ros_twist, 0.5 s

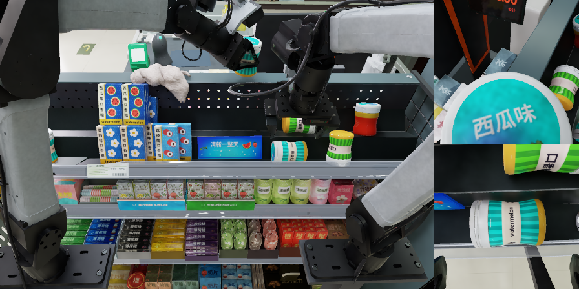R 239 -189 108, 14 -1 -99, -4 -100 0, 94. L 384 -94 209, 39 -71 -58, -88 -48 0, 48. Camera -244 -3 551, 71 -3 -70, -3 -100 1

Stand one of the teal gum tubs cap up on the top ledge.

right_twist: {linear: {x: 0.011, y: 0.002, z: -0.090}, angular: {x: 0.01, y: 0.01, z: 0.01}}
right_gripper: {position: 0.094}
left_twist: {linear: {x: 0.026, y: -0.058, z: -0.026}, angular: {x: -0.01, y: -0.01, z: 0.00}}
left_gripper: {position: 0.037}
